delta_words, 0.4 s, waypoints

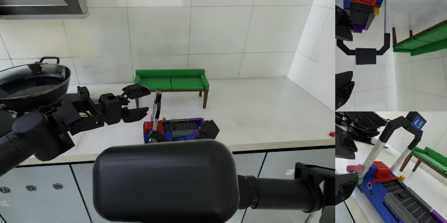R -40 487 555, -53 31 79, 56 83 6, 25. L -67 363 611, 79 14 60, 16 -99 2, 55. Camera 562, 0 55 83, 100 0 0

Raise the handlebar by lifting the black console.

R right 17 up 9 near 26 tipaway 1 tipright 8 open 10 L left 42 up 4 near 25 tipaway 4 cw 4 tipleft 13 open 1
